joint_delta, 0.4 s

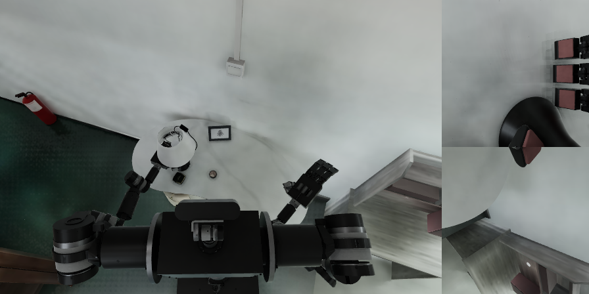R joints 95 -77 -133 -110 -91 86 64, 359 -478 270, 94 2 -34, 2 -100 1, 117, tips -37 84 167, 69 210 227, 65 238 202, 64 257 170. L joints 54 79 114 39 31 20 132, 613 269 33, 14 -88 -46, -87 -33 36, 62, tips -26 -97 157, -19 -160 172, -27 -185 150, -27 -201 120. Camera -117 -38 1552, 48 0 -88, -1 -100 -1

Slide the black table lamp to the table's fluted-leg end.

R476559432525504419487495i485496497m484495497r485495498 L395518606370529628423499t500500500i501500500m500500500r500500500
